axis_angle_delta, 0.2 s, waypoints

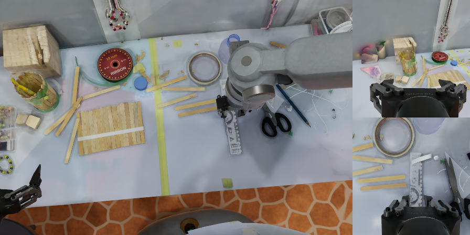R 360 -141 12, 1 0 -100, -9 -100 0, 34. L 304 340 182, 79 -21 -57, -26 -97 0, 102. Camera 95 52 1004, 28 -6 -96, -20 -98 0

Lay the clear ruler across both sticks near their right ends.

right position: -0.2 0.1 -0.1; rotation: 0.43 0.90 0.03 0.4; gripper: 2.4
